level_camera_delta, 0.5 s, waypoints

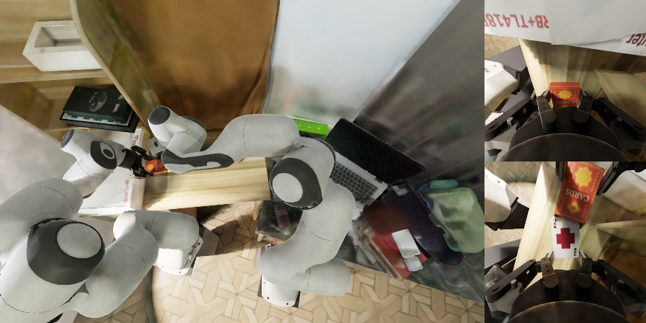R -256 892 388, -2 100 0, -46 -1 89, 52. L -394 894 348, 42 90 7, -17 0 99, 60. Camera 1055, 1 92 39, 100 -1 0

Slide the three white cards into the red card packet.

R491503512499511498480 L501500500500500500472
